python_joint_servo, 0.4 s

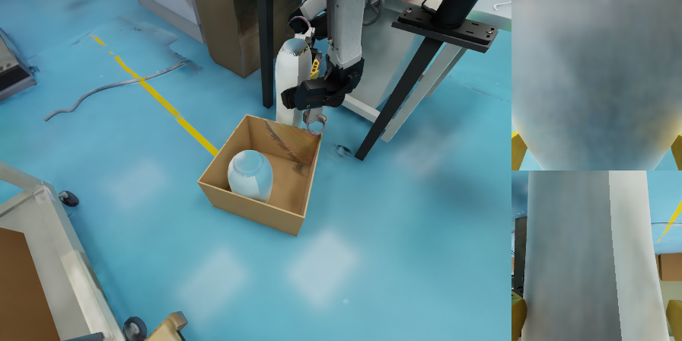R joints 150 158 53 28 58 -103, -185 -14 369, 32 79 -52, -92 39 3, 94. L joints -80 180 41 84 73 52, -116 45 374, -91 -34 -24, -35 94 1, 94. Camera -707 -315 870, 34 37 -87, 65 -76 -7
right.servo_j([2.620, 2.760, 0.918, 0.494, 1.017, -1.804])
right.gripper.move(0.094)
left.servo_j([-1.391, 3.142, 0.722, 1.470, 1.280, 0.911])
left.gripper.move(0.094)

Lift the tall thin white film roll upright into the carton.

right.servo_j([2.592, 2.761, 0.861, 0.501, 1.108, -1.789])
right.gripper.move(0.086)
left.servo_j([-1.408, 3.088, 0.779, 1.496, 1.253, 0.837])
left.gripper.move(0.086)
